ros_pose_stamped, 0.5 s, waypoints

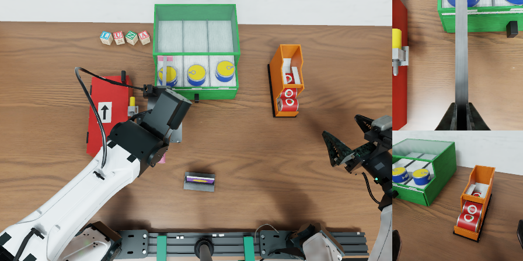R 268 -317 236, 86 42 -28, 44 -90 1, 94. L 309 111 162, 55 2 -83, 1 -100 -1, 10. Camera 72 39 785, 32 -2 -95, 0 -100 3
right_pose: {position: {x: 0.2685, y: -0.3169, z: 0.2360}, orientation: {x: -0.778, y: -0.181, z: -0.586, w: 0.132}}
right_gripper: {position: 0.0938}
left_pose: {position: {x: 0.3089, y: 0.1114, z: 0.1618}, orientation: {x: -0.958, y: -0.005, z: -0.288, w: 0.009}}
left_gripper: {position: 0.0096}

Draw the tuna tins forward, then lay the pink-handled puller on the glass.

right_pose: {position: {x: 0.2685, y: -0.3169, z: 0.2360}, orientation: {x: -0.779, y: -0.181, z: -0.586, w: 0.131}}
right_gripper: {position: 0.0934}
left_pose: {position: {x: 0.4207, y: 0.0958, z: 0.2599}, orientation: {x: -0.945, y: 0.177, z: -0.272, w: -0.042}}
left_gripper: {position: 0.0000}
